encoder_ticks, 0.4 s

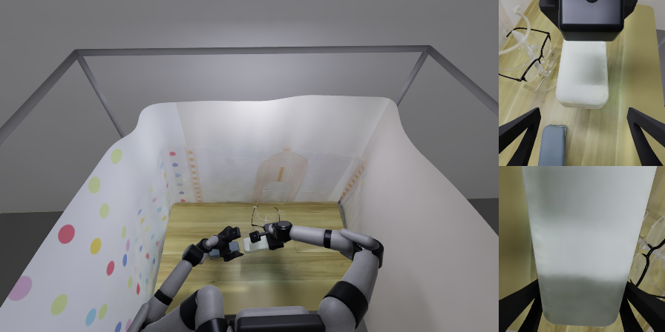R joints -64 38 -80 -112 3 53 -56, 382 -55 191, -2 5 -100, 98 19 -1, 68. L joints 17 63 8 -148 22 34 -58, 357 98 228, 14 -76 -64, -98 -19 1, 89. Camera -49 69 1277, 64 -2 -77, -3 -100 1
1319,2481,1135,776,2077,2647,1414,68,2237,2769,2143,361,2298,2438,1387,89

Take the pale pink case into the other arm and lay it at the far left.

1317,2481,1136,777,2079,2651,1412,27,2209,2761,2085,372,2275,2439,1407,90
